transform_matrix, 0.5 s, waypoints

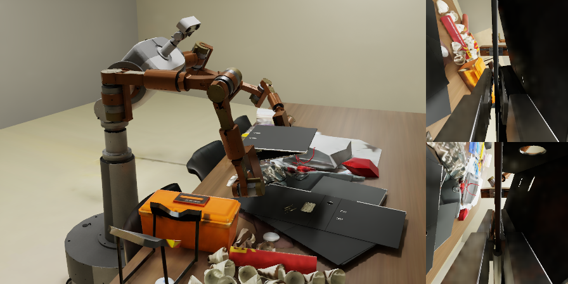R 719 -187 267, 3 100 -1, -31 2 95, 2. L 753 56 274, -4 -100 0, -32 1 95, 5. Base. Camera 1024 -1719 902, -28 90 -34, 95 30 0
right matrix: -0.950 -0.309 0.035 0.719 0.031 0.017 0.999 -0.187 -0.309 0.951 -0.006 0.267; gripper: 0.002
left matrix: 0.946 -0.322 -0.037 0.753 -0.034 0.015 -0.999 0.056 0.322 0.947 0.003 0.274; gripper: 0.005
base: 0.000 0.000 0.000

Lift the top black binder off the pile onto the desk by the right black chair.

right matrix: -0.953 -0.300 0.035 0.719 0.032 0.015 0.999 -0.186 -0.300 0.954 -0.004 0.268; gripper: 0.020
left matrix: 0.948 -0.316 -0.039 0.753 -0.038 0.008 -0.999 0.056 0.316 0.949 -0.005 0.270; gripper: 0.000
